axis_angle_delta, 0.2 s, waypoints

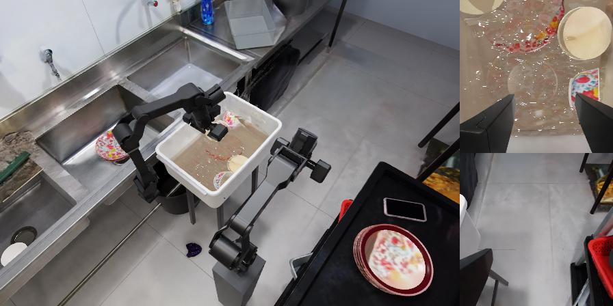R 350 -234 284, 76 -1 -65, -1 -100 0, 86. L 294 143 174, 17 -6 -98, -2 -100 6, 45. Camera -224 -353 1062, 46 34 -82, 60 -80 0

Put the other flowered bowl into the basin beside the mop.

right position: 0.0 0.0 0.1; rotation: -0.36 -0.76 0.54 0.2
left position: -0.6 -1.6 0.1; rotation: 0.12 -0.17 -0.98 4.6; gripper: 4.5
